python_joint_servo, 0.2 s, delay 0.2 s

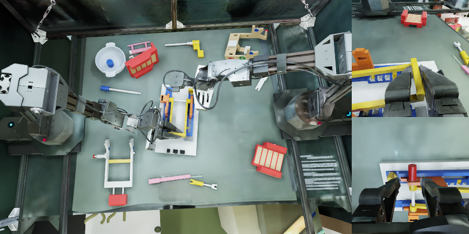R joints -11 10 16 -2 56 1, 74 -75 81, 4 12 -99, -99 17 -1, 31. L joints -2 21 51 13 -58 -9, -59 6 66, -23 -94 -25, -97 21 9, 10. Camera -204 20 861, 26 -1 -97, -6 -100 -1
right.servo_j([-0.193, 0.180, 0.281, -0.028, 0.970, 0.016])
right.gripper.move(0.031)
left.servo_j([-0.035, 0.367, 0.883, 0.224, -1.005, -0.154])
left.gripper.move(0.010)

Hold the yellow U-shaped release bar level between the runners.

right.gripper.move(0.032)
left.servo_j([-0.026, 0.367, 0.893, 0.235, -0.999, -0.167])
left.gripper.move(0.000)
